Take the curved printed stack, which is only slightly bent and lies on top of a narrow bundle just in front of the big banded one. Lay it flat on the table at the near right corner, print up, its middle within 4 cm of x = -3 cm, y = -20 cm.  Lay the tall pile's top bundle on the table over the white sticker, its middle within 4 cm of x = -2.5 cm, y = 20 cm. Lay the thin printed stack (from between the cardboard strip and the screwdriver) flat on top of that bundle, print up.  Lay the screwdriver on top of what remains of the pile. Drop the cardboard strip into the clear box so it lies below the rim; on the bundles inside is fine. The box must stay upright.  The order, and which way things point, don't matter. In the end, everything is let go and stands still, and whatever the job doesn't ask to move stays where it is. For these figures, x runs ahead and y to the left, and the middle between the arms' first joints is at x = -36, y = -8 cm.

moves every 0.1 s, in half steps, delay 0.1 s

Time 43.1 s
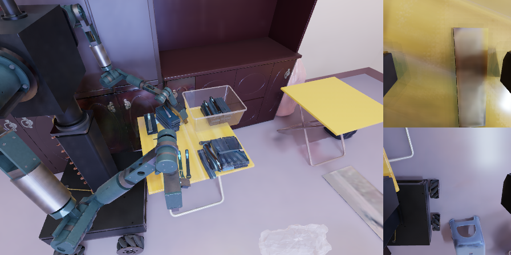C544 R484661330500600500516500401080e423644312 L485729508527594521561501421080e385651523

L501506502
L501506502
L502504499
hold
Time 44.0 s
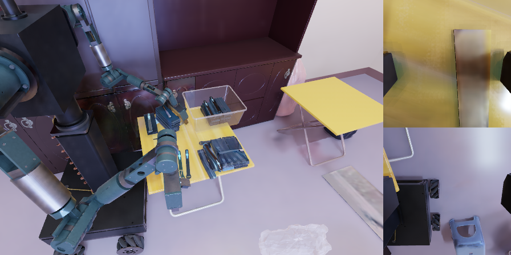C544 R484661330500600500516500401080e423644312 L485730508527594521561500420061e386651523

L500502500500500500460
L500502500500500500460
L500500500500500500470
L500500500500500500477
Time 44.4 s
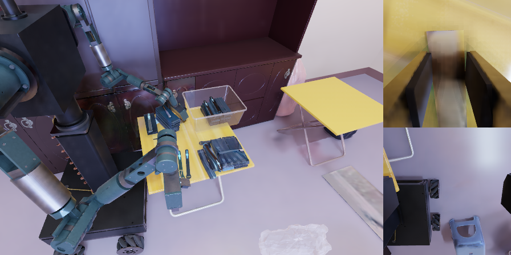C544 R484661330500600500516500401080e423644312 L485730507527594521561500421024e386651523

L500502500500500500477
L500502500500500500477
hold
Le503498510
L493482508e493500520
L486466519
L484458520
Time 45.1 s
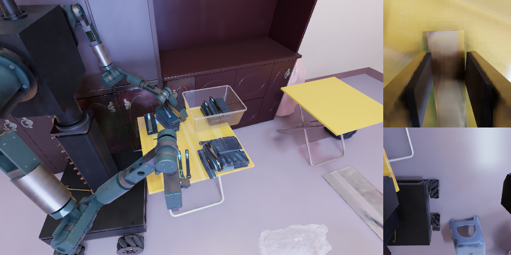C544 R484661330500600500516500401080e423644312 L484728509527594521561500421024e386651525

L482458521
L489476513
L497494504
hold
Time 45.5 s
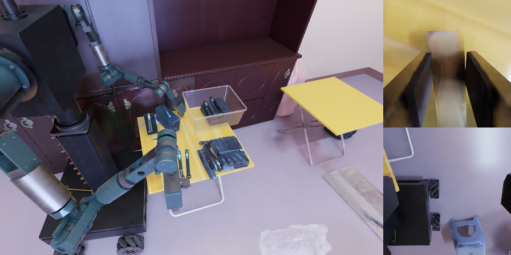C544 R484661330500600500516500401080e423644312 L482721512527594521561500421024e382652528

hold
L488490523507492501490
L475480546514482501490
L471450550518478504490
L469422551519480505490
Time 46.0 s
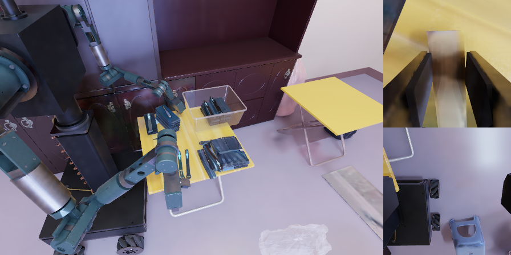C544 R484661330500600500516500401080e423644312 L478718518523592530567507426024e382652528

L483396532514486504490
L495382512507492505490
L516380500507494505490
L530382492507494505490
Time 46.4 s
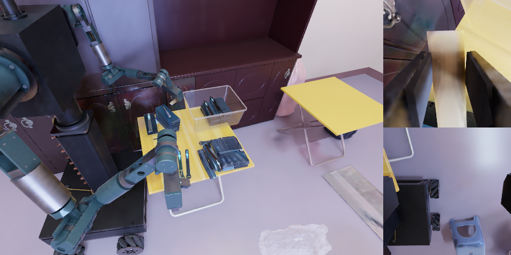C544 R484661330500600500516500401080e423644312 L475693525514589542574519436024e389649528

L568416474497514499490
L601450455485534494490
L609480453484540495490
L614498450485542494490
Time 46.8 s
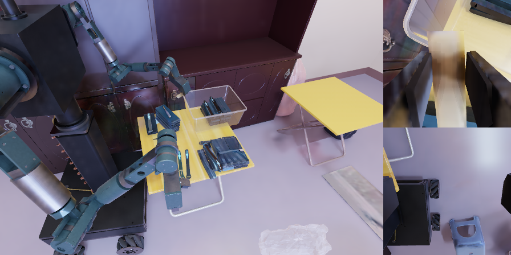C544 R484661330500600500516500401080e423644312 L493681516523592532560512421024e402642526

L610516451484540495490
L608522452484540495490
L586554461489528497490
L566584470495516498490
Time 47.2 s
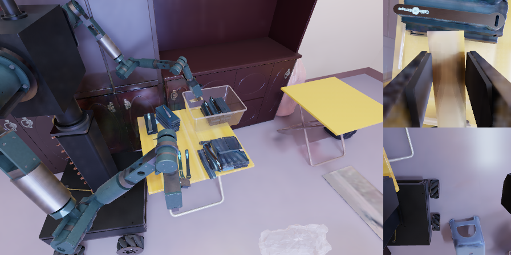C544 R484661330500600500516500401080e423644312 L513687507533593516538502407024e410635525

L533602482497508499490
L509604495
L496586500e503498498
L495564498e505494502
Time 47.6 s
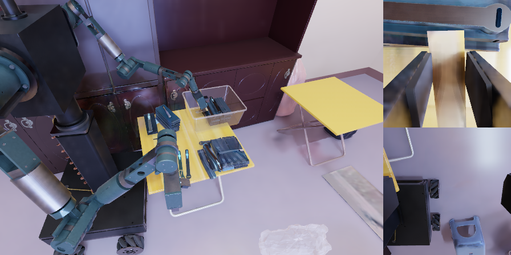C544 R484661330500600500516500401080e423644312 L519707504534593512533500406024e413633522

L498534501
L498508501
hold
hold
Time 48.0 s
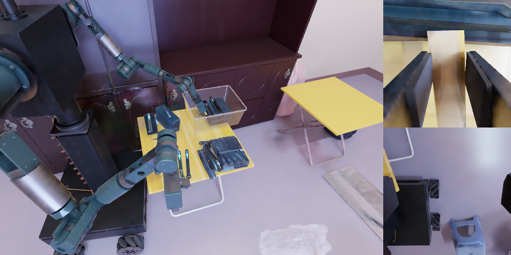C544 R484661330500600500516500401080e423644312 L518713504533594512533500406024e413633522

hold
hold
L500500500500500500522
L500500500500500500522
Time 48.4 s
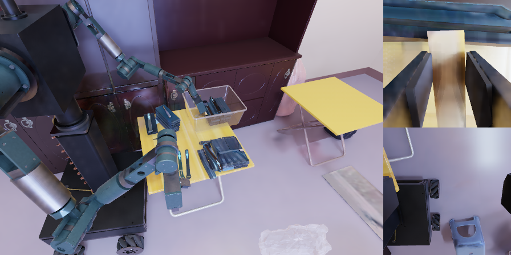C544 R484661330500600500516500401080e423644312 L519713504534593512533500405028e413633522

L500500500500500500514
hold
hold
hold
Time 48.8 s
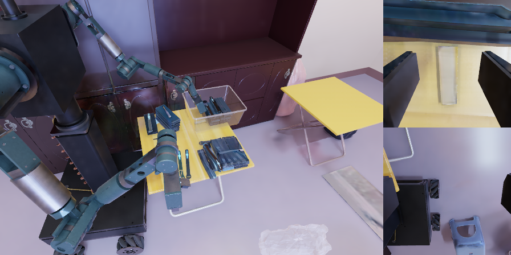C544 R484661330500600500516500401080e423644312 L519713504534593512533500405045e413633523

L500474500
L500448500
L495424498
L486408496
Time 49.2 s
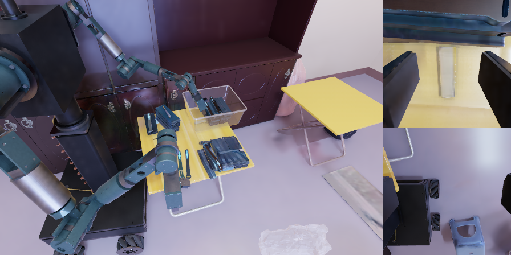C544 R484661330500600500516500401080e423644312 L518705504533594512533500406045e413633524

L477404492
L469406490
L472424490
L475440491
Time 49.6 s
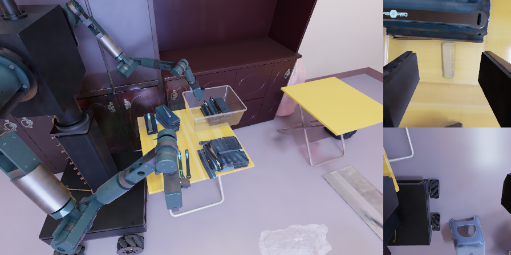C544 R484661330500600500516500401080e423644312 L513686502534593512533500406045e411634527

L485470494
L499492498
hold
hold
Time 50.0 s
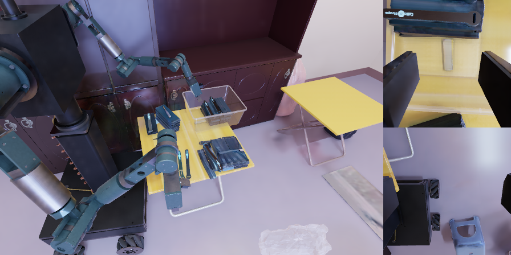C544 R484661330500600500516500401080e423644312 L510680502534593512533500406045e411634528

hold
R513512527504512500460
R525526557509524500460
R534538586514534497475
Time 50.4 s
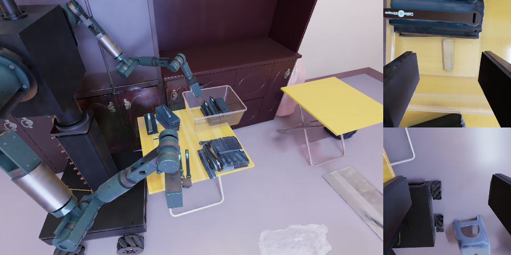C544 R486663333500600501509501400052e423645315 L510680502534593512533500406045e411634528

R540544601517540497490
R541546607518542499500
R542546609519544497500
R541546610519542497500
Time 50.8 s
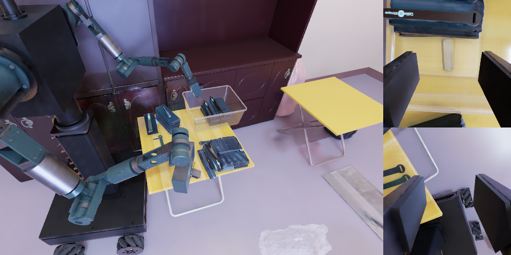C544 R496672353506599512479513403036e421645333 L510680502534593512533500406045e411634528

R541548610518542499500
R543548611518544499500
R541546612520544498500e490488549
R541546610520542498500e493490533
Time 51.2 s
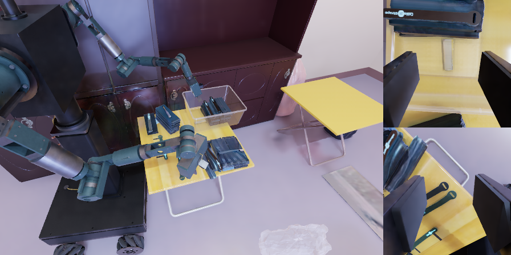C544 R506682376514597522449526418035e417643349 L510680502534593512533500406045e411634528

R542548605517542497500
R541548607517542497500
R541546610518542499500e508480530
R539548599516540500500e518482513
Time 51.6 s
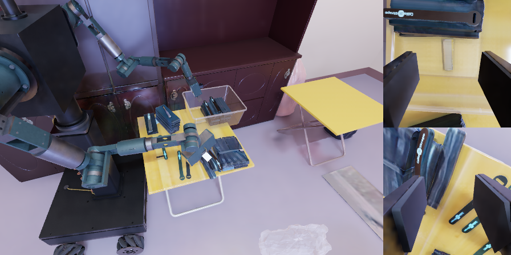C544 R515693399524593528426536443035e416640358 L510680502534593512533500406045e411634528

R540554585512534498500
R528552558506518499500
R517546534e535486485
R511524512e528496476
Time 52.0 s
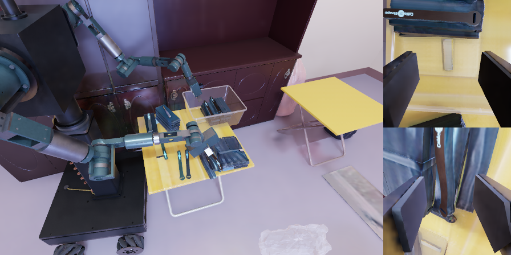C544 R522704415530591530417540462035e420636362 L510680502534593512533500406045e411634528

R505508497
hold
hold
hold
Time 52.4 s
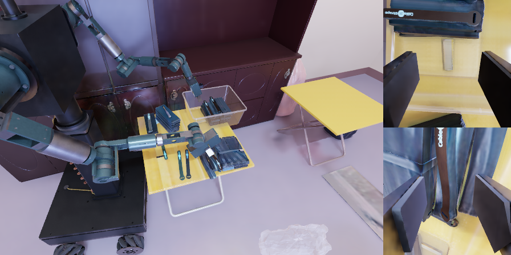C544 R523706415530591529417540462035e424634359 L510680502534593512533500406045e411634528

hold
R509528511502500499500
R515556524503502496500
R515562524
R514554522e547466490
R513538516e546466488
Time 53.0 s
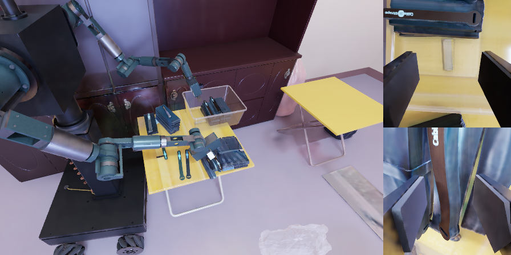C544 R526716420532590530417542463035e428631360 L510680502534593512533500406045e411634528

R513528507
R509520504
R505512504e524474498
R505508504e519480497
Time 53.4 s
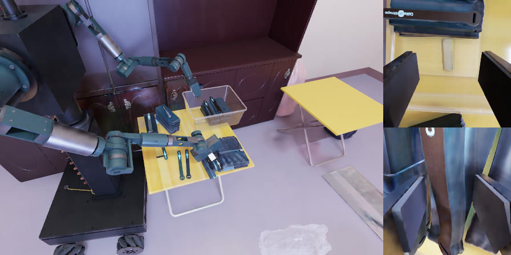C544 R528722422532590530417542463035e436623360 L510680502534593512533500406045e411634528

R504506503
Re508494493
Re501504493
Re498508492
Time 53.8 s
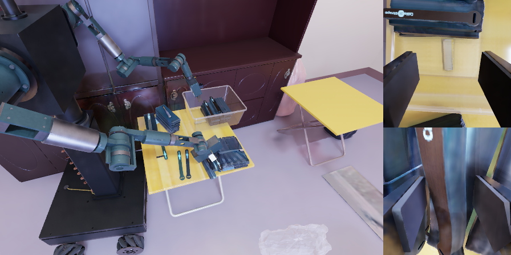C544 R529723421532590530417542463035e440619360 L510680502534593512533500406045e411634528

Re498508492
R500500500501500497464e491512500
R500500500501500497464e490512499
R499502498500500500474
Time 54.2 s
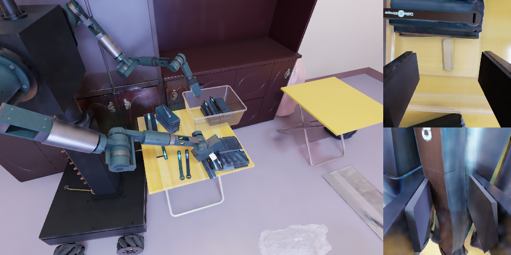C544 R529723422533589530418543463025e439620360 L510680502534593512533500406045e411634528

R500500500500500500475
R501498502500500500475
R494482497
R488464491
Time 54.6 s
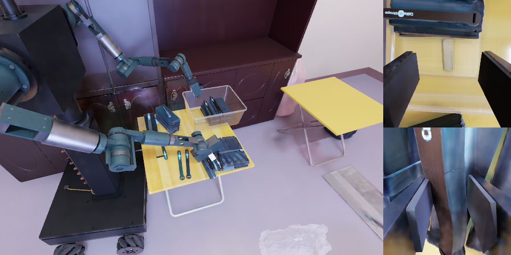C544 R529722422533590530417543463025e438621359 L510680502534593512533500406045e411634528

R484462488
R482464487
R492478493
R496496497
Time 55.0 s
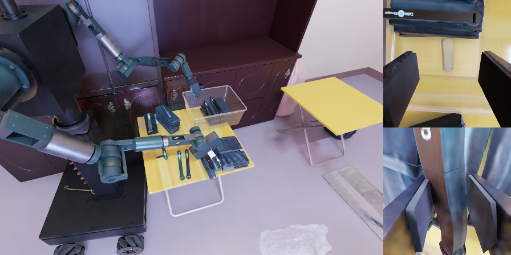C544 R527714420533590530418543463025e429631356 L510680502534593512533500406045e411634528

hold
hold
hold
R465500494
R433498487500504500490
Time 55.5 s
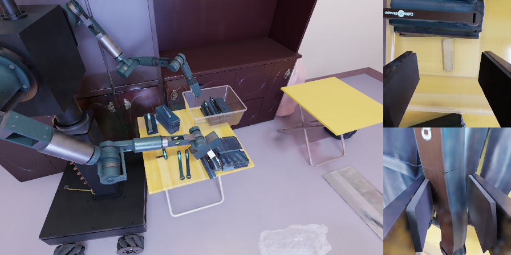C544 R524713419533589530418543463025e424636354 L510680502534593512533500406045e411634528

R401504477
R382502474500506500490e394572445
R373504472500508500490e392564437
R372502471
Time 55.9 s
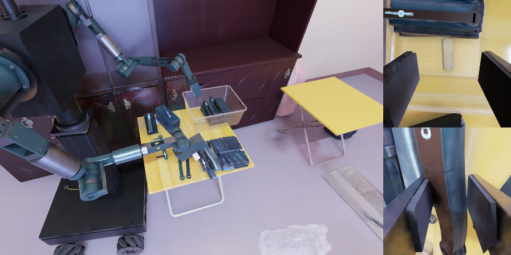C544 R505712414535589529416543467025e407647347 L510680502534593512533500406045e411634528

R372500471500504500490
R372500471500508500490
R371500473501506502490
R370500472501506502490
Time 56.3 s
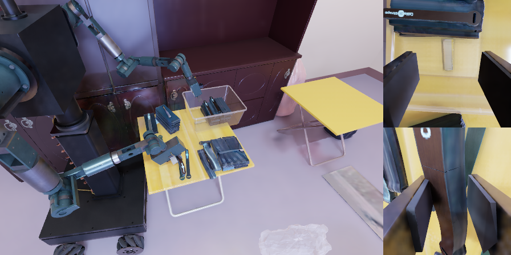C544 R479712408536589527415543471025e384655338 L510680502534593512533500406045e411634528

R380518473
R387536478500504500490
R420550483
R450552491
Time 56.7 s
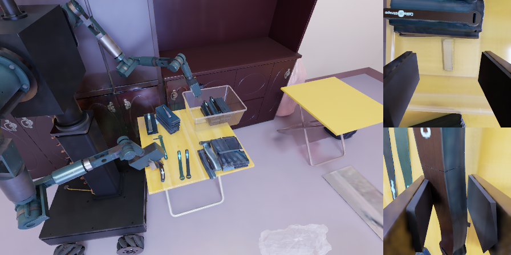C544 R456716402537589525414543475025e364655329 L510680502534593512533500406045e411634528

R474544494
R483534498
R491524500
R494518501
